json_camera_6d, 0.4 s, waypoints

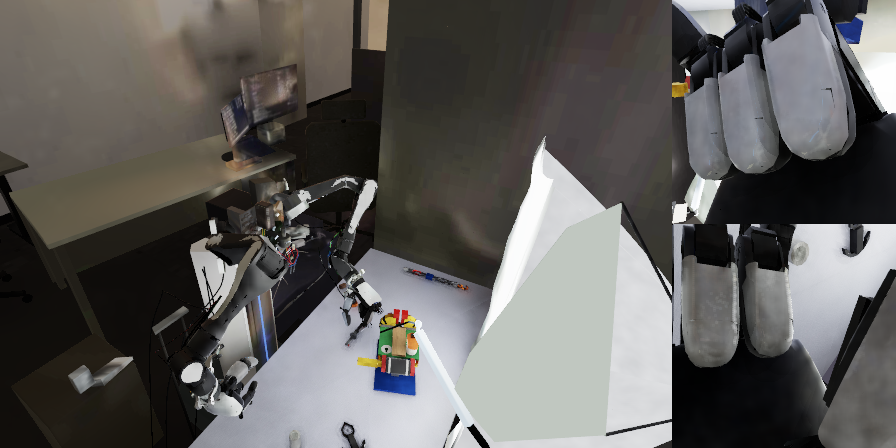R -225 404 1057, 77 -16 62, 4 -96 -29, 54, tips 32 114 77, 35 35 82, 22 77 10, 38 76 -3, 52 74 -17. L 63 354 1360, -43 76 -48, 90 32 -30, 29, tips 33 -96 74, 33 -41 76, 21 -71 12, 35 -70 -1, 51 -70 -13. Camera 1092, 0 -85 -53
{"right": {"position": [-0.225, 0.404, 1.057], "rotation": [-0.637, -0.247, 0.730, 0.035, -0.955, -0.293], "gripper": 0.054, "thumb": [0.032, 0.114, 0.077], "index": [0.035, 0.035, 0.082], "middle": [0.022, 0.077, 0.010], "ring": [0.038, 0.076, -0.003], "little": [0.052, 0.074, -0.017]}, "left": {"position": [0.063, 0.354, 1.360], "rotation": [0.072, 0.561, 0.825, 0.899, 0.321, -0.297], "gripper": 0.029, "thumb": [0.033, -0.096, 0.074], "index": [0.033, -0.041, 0.076], "middle": [0.021, -0.071, 0.012], "ring": [0.035, -0.070, -0.001], "little": [0.051, -0.070, -0.013]}}

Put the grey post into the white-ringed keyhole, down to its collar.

{"right": {"position": [-0.225, 0.404, 1.057], "rotation": [-0.638, -0.248, 0.729, 0.036, -0.955, -0.293], "gripper": 0.059, "thumb": [0.032, 0.113, 0.077], "index": [0.035, 0.035, 0.082], "middle": [0.022, 0.077, 0.010], "ring": [0.038, 0.076, -0.003], "little": [0.052, 0.074, -0.017]}, "left": {"position": [0.076, 0.360, 1.398], "rotation": [0.377, 0.269, 0.886, 0.857, 0.261, -0.444], "gripper": 0.034, "thumb": [0.033, -0.096, 0.074], "index": [0.033, -0.041, 0.076], "middle": [0.021, -0.071, 0.012], "ring": [0.036, -0.070, -0.001], "little": [0.051, -0.070, -0.013]}}
